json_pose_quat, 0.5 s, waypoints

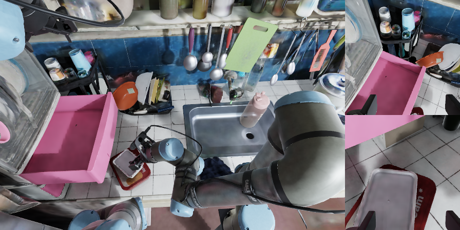R 294 150 154, 35 56 -75, 83 -55 -3, 88. L 348 284 692, 52 25 -82, 43 -90 0, 88. Camera -105 -18 934, 63 -1 -77, -4 -100 -2
{"right": {"position": [0.294, 0.150, 0.154], "rotation": [0.177, -0.828, -0.438, -0.303], "gripper": 0.088}, "left": {"position": [0.348, 0.284, 0.692], "rotation": [0.067, -0.931, -0.208, -0.293], "gripper": 0.088}}

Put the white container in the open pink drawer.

{"right": {"position": [0.217, 0.121, 0.114], "rotation": [0.155, -0.843, -0.377, -0.349], "gripper": 0.087}, "left": {"rotation": [0.068, -0.930, -0.209, -0.293]}}
